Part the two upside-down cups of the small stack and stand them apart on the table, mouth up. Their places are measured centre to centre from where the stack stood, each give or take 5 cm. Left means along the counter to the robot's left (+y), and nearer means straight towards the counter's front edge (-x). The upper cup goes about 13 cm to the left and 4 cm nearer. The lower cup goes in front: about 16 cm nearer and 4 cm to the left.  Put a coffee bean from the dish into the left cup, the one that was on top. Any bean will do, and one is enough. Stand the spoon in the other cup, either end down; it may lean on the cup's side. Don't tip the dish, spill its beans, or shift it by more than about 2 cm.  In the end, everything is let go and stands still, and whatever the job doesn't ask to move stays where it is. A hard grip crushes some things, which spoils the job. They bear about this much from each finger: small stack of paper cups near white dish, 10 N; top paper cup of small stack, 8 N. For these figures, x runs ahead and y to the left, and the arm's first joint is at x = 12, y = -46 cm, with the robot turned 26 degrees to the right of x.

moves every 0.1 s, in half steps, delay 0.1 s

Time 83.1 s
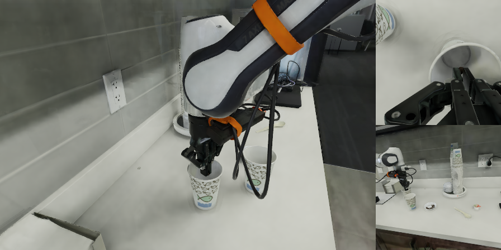C528 R508595362503600501426503433006e589470299

R490520499497498506494
R492522497497498506494
R494524497497496505494
R494522497497496505494
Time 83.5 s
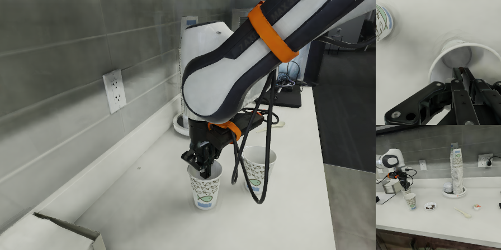C528 R507597363503600502426503433006e588471299

R494516497497498505494
R492510497497498506494
R492506497497498506494
R492504497497498506494
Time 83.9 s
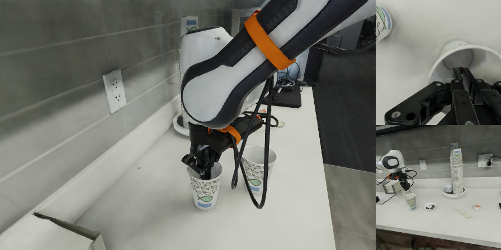C528 R507599363503600502426503433006e587472299

R493504495497498506494
R495504497
R499504496
R502502498
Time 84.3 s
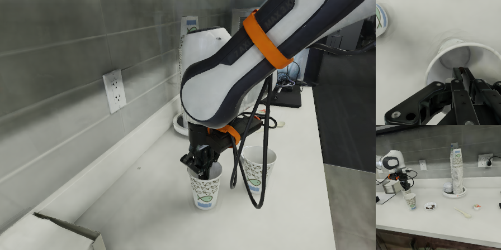C528 R506599363500600501426501432006e587472299

R504502497
hold
hold
hold
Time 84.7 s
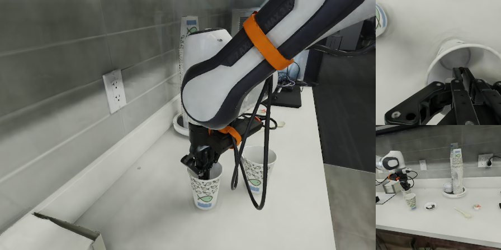C528 R507600362500600501427500432006e587472299

hold
hold
hold
R500496498
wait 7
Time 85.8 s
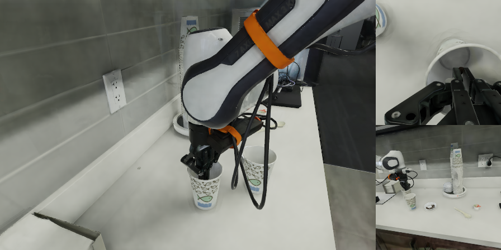C528 R506599362500600500427500432006e587472299

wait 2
R502500500500500498514
R500500500500500498508
R500500500500500498507
hold
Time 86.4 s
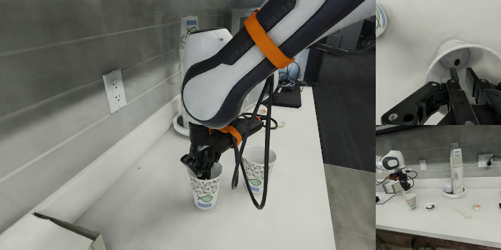C528 R506599362500600500426500432013e587472299

hold
hold
hold
hold
hold
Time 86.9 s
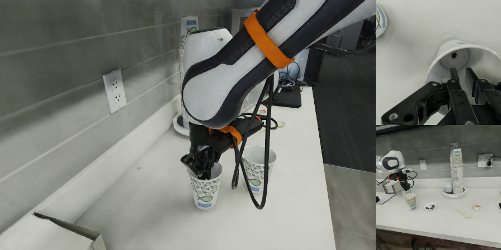C528 R507599362500600500426500432013e587472299

hold
R498472502
R498446502
R500416502
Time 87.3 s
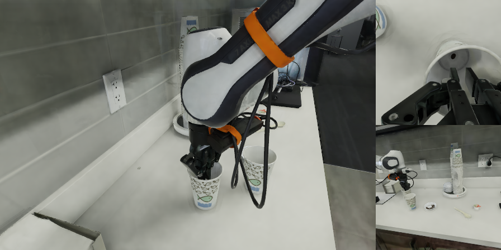C528 R506598362500600500427500432013e588471299

R502396502
R519408524504516499523
R535426548506530499523
R537456549506530499520
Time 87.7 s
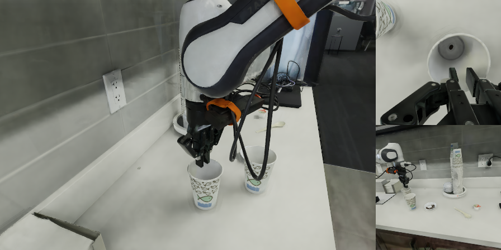C528 R507584365500600501424501435024e593468300

R544476558508536499511
R549486562510540497500
R543494549508534497500
R548496554510536497500
